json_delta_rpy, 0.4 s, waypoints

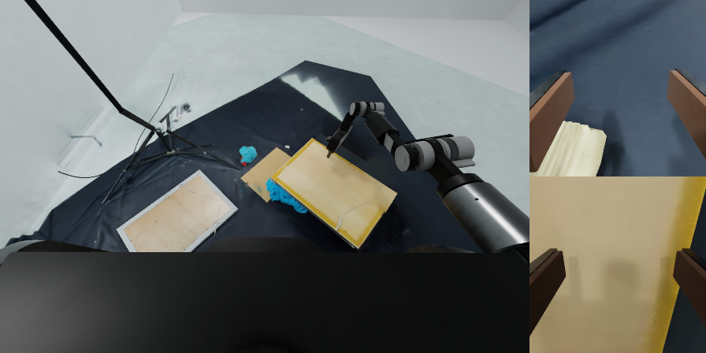R 760 -373 133, 0 0 -100, 77 -64 0, 58. L 103 994 67, 66 27 -70, 48 -87 12, 49. Base. Camera 136 1 929, 51 0 -86, 0 -100 0

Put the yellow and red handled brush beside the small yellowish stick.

{"left": {"position": {"x": -135.1, "y": -3.3, "z": -12.7}, "rotation": {"roll": -4.7, "pitch": 21.0, "yaw": -17.7}}, "base": {"forward": 0.0, "left": 0.0, "turn_left": 0.2}}
